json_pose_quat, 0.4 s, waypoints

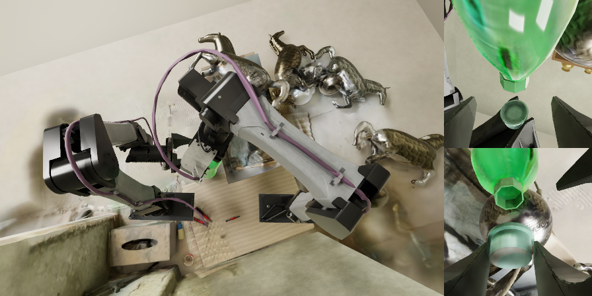R 201 42 436, -22 25 -94, 45 88 13, 34. L 181 114 351, 4 -97 -25, 98 9 -15, 61. Camera 73 10 962, 19 2 -98, 2 -100 -1
{"right": {"position": [0.201, 0.042, 0.436], "rotation": [0.137, -0.222, -0.960, -0.099], "gripper": 0.034}, "left": {"position": [0.181, 0.114, 0.351], "rotation": [0.407, 0.500, 0.614, -0.455], "gripper": 0.061}}

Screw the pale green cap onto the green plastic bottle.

{"right": {"position": [0.199, 0.041, 0.418], "rotation": [0.096, -0.171, -0.979, -0.061], "gripper": 0.000}, "left": {"rotation": [0.407, 0.501, 0.613, -0.455], "gripper": 0.062}}
